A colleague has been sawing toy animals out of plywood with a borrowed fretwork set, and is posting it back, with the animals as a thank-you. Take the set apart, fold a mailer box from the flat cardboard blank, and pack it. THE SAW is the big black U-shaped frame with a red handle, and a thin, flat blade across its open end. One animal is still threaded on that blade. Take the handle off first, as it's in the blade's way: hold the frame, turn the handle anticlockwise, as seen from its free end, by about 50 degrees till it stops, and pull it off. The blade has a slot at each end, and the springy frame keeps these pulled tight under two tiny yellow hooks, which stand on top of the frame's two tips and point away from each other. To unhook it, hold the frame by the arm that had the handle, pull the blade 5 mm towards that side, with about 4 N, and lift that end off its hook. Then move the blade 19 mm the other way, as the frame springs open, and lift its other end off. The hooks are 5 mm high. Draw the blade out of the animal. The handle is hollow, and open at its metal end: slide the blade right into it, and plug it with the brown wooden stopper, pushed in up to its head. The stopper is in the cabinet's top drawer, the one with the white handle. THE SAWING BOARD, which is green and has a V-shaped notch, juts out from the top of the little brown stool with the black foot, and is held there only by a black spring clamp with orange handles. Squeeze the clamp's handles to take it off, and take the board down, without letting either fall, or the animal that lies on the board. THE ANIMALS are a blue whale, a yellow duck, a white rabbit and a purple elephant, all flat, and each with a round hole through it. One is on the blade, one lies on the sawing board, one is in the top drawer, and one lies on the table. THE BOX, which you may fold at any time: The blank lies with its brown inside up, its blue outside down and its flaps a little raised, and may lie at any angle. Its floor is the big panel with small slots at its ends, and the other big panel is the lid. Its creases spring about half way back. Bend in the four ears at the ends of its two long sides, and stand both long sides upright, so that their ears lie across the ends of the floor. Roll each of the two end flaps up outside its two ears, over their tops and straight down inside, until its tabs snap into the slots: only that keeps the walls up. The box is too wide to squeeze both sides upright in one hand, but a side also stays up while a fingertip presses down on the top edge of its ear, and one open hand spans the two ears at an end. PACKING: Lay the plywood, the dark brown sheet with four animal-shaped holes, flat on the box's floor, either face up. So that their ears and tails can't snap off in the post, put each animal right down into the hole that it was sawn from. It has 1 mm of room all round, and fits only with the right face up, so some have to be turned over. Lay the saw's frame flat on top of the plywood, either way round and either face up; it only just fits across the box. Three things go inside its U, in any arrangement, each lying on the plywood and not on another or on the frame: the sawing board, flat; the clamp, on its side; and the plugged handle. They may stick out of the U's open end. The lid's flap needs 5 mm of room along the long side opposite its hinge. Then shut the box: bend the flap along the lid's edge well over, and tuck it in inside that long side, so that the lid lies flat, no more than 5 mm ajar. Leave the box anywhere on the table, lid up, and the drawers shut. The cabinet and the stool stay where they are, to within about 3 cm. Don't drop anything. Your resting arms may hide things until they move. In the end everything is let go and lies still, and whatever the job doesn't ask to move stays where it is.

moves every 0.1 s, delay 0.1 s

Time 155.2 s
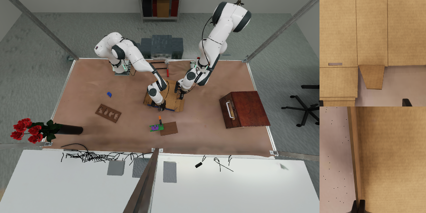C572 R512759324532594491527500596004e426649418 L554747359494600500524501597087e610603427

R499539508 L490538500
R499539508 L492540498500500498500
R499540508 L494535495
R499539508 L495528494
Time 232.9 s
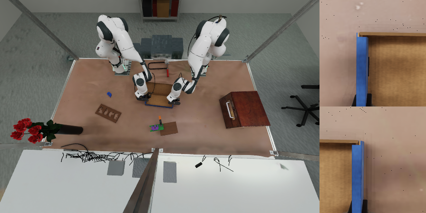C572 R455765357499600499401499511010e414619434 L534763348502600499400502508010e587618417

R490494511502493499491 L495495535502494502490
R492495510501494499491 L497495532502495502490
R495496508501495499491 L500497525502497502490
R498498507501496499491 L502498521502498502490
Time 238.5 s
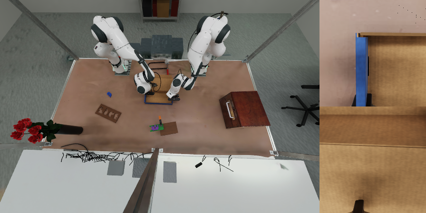C572 R477745397521575563402515515000e407616427 L533763358500600501400500502010e588615421

R504468475
R503475479
R502473477 L500500500499501500516
R502472476499502503500 L500500500499501500516
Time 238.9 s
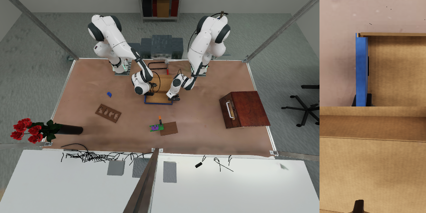C572 R478735391524574563403518515000e404614427 L533763358500600501400500502010e588615421

R502480481499502504500 L500500500499501500516
R496481479496502504500 L500500500499501500508
R488484478492501505500
R476488477487501507500 L500487500
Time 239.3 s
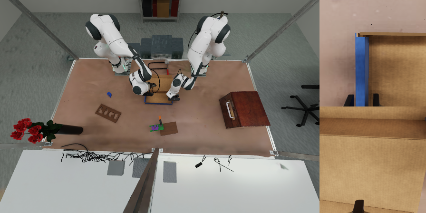C572 R475727384522577560403517514000e400612428 L533763358500600501400500502025e588615421

R468491477482501508500 L500474499
R476496485485502506500 L500474499
R473498489484502506500 L503466500
R469500489482501507500 L505461501
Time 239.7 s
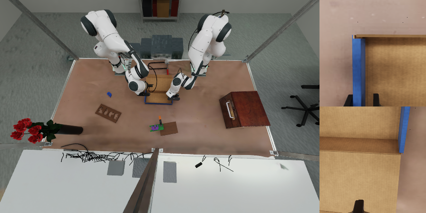C572 R467723378517585550401514510000e396608432 L531759357499600500400499503025e589613422

R476503491485502506500 L506469502
R473501490483502505500 L506466502
R469500488481502505500 L506464503
R476500490484502504500 L507472503
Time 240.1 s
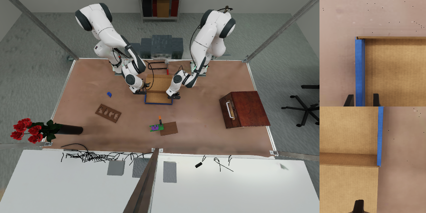C572 R457723374510593535401509506000e389603437 L531749357499600500400499503025e593609426

R475498491485502504500 L506481503
R476497491485502504500 L506490502
R477498489485502504500 L507498503
R486500494489502502500 L507501503
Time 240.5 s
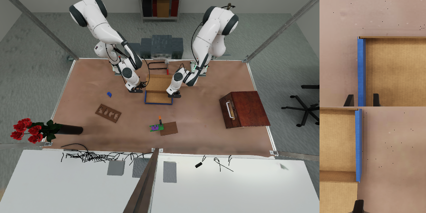C572 R447722370505598520400504504000e382599442 L531743357498600500400498503025e596607428

R489500496491502501500 L507501503
R491500495491502501500 L506500502
R491500494491502501500 L505499502
R493500495492502501500 L503499502
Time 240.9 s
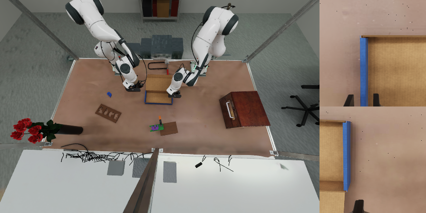C572 R442721368502599511400501502000e377597445 L532743357499600500400499503025e596607428

R495500496493502500500 L502498501
R496499496494503500500 L501498501
R497499496494503500500 L501498501
R497499495494503500500
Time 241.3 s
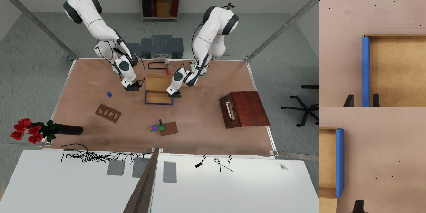C572 R438721366500600505400499502000e374597447 L533743358500600500400500503025e596607429

R499500496495502500500
R501500497496503499500
R503501498497503499500
R504501498498503499500
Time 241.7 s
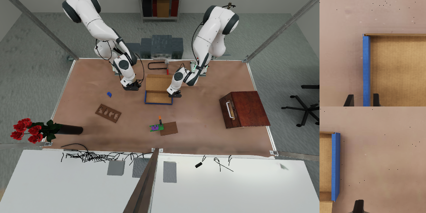C572 R437721366499600502400499501000e373596448 L533743358500600500400500503025e596606429

R504501498498503499500
R505501498498503499500
R504501499498502499500
R504501500
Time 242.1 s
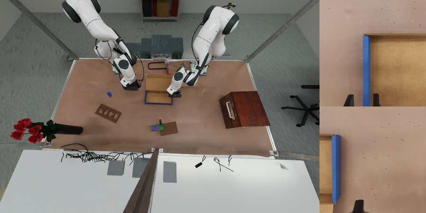C572 R437721365499600501400499503000e373596448 L533743358500600500400500503025e596606429

R502500501
hold
hold
hold
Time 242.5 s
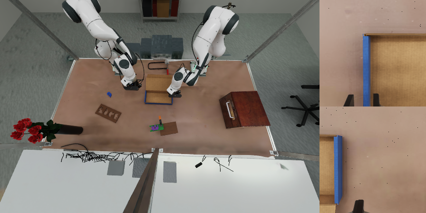C572 R438721365500600500400500504000e373596448 L533743358500600500400500503025e596606429

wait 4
R487502494501502500538 L499485499
R474504488501504500538 L500470499
R463505484500505500537 L500457499
R456505481500505500525 L505450496
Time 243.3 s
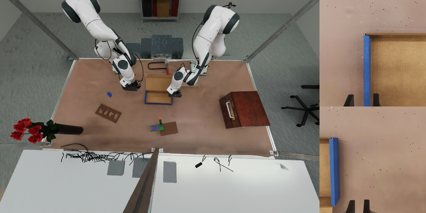C572 R433722363499600500400499508026e371596448 L533739358500600500400500503025e599605431

R454505481500504499513 L512451492
R457504482500503499500 L516457490
R457504482500503499500 L526467486
R458504482500503499500 L534475483
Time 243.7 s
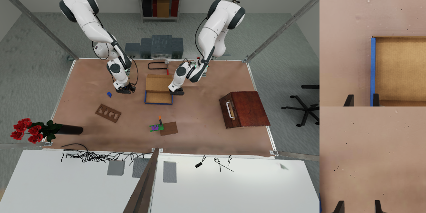C572 R421723358499600500401499513039e369596447 L536727357500600500400500502025e604602435

R459504482500503499500 L539481481
R458504482500503499500 L543484481
R458505481500503499500 L544485482501503501500
R458505481500503499500 L544484483501503501500
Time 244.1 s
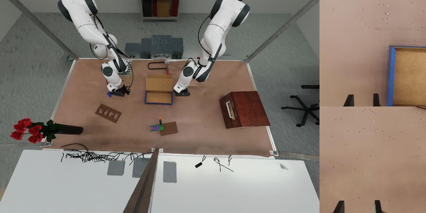C572 R406725353500600501402499520039e366596447 L549721350501600500400501500025e609600436

R458505480500504500500 L544483484501503501500
R458506479500504500500 L544483484501504501500
R459507478500504500500 L543483484500504501500
R458509477500504500500 L543483484500504501500
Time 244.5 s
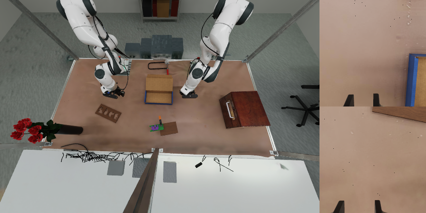C572 R394725348500600500403500525039e365596446 L562716344501600500400501499025e614599437

R458510475500504500500 L543483484500504501500
R458512474500504500500 L543483484500504501500
R457513472501504500500 L530487489500504501500
R456514470501505501500 L516490494500504501500
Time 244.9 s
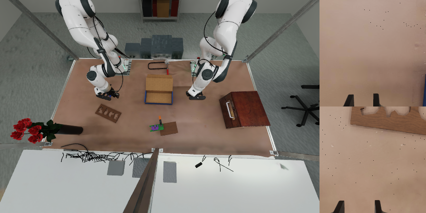C572 R382726345501600500405501530039e363596445 L573713339501600500400501499025e617598438

R457513468501505501500 L504494498500504501500
R457513467501505502500 L499496500501504501500
R457513467501504502500 L498497500501504501500
R459513468501504502500 L498497500500504501500
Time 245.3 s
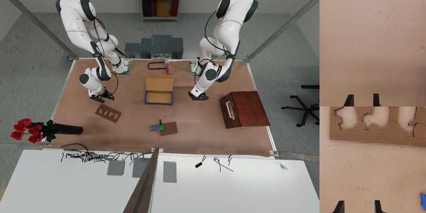C572 R368728340502600500407502536039e365597441 L576712338501600500400501500025e618598439

R469512473501502502500 L498497499500503501500
R473511476501502502500 L498497499
R477510478 L499497499
R479509479501501501500 L499498499
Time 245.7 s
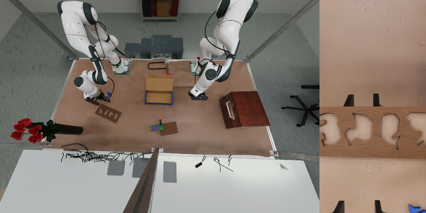C572 R360729335500600500408500540039e367599437 L576711338501600500400501503025e618598439

R480508480
R482508481501501500500
R485508483
R486508484
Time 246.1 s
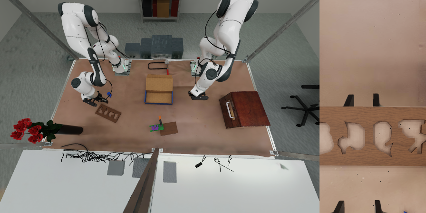C572 R356729333500600499409501541039e368600435 L576711338501600500400501503025e618597439

R487508485502500500500
R487508485
R489508486
R491508487
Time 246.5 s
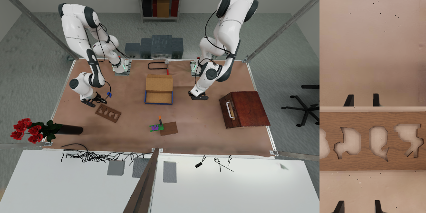C572 R353730332501600499410501543039e369600433 L576711338501600500400501503025e618597439

R494508489
R496507489
R497507490
R497507490
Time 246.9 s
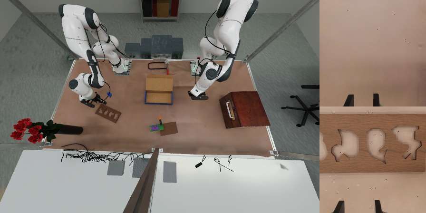C572 R352730331500600499410501543039e370601432 L576711338501600500400501503025e618597439

R497507490
R497507491
R497507493
R499506497
